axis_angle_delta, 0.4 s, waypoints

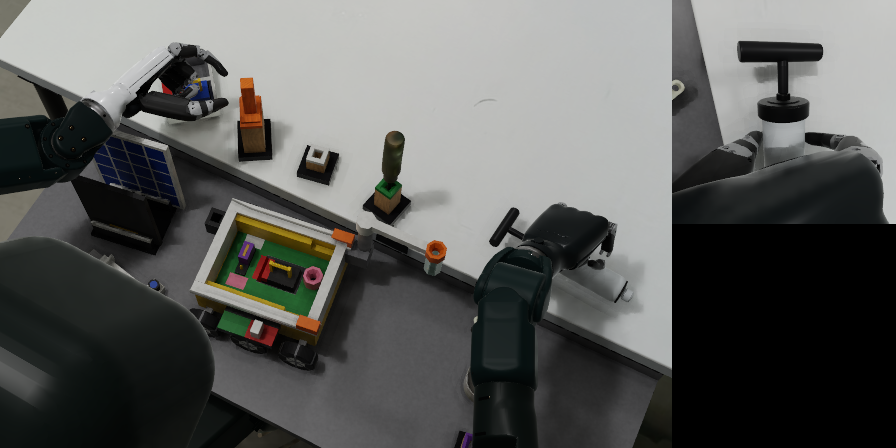R 616 -215 41, 21 10 -97, 98 -8 20, 36, tips -24 95 168, -30 153 193, -35 84 132, -58 91 125, -76 101 110. L 576 257 140, 53 -84 -9, 85 53 1, 36, tips 34 79 176, 42 152 193, 45 88 133, 67 94 123, 84 103 107. Camera 14 -225 1214, 38 21 -90, 49 -87 0

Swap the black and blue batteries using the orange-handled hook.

right position: 0.2 -0.5 -0.3; rotation: -0.75 -0.58 -0.30 1.2; gripper: 0.0; index: 0.0 0.0 0.0
left gripper: 4.3; thumb: 0.0 0.0 0.0; index: 0.0 0.0 0.0; middle: 0.0 0.0 0.0
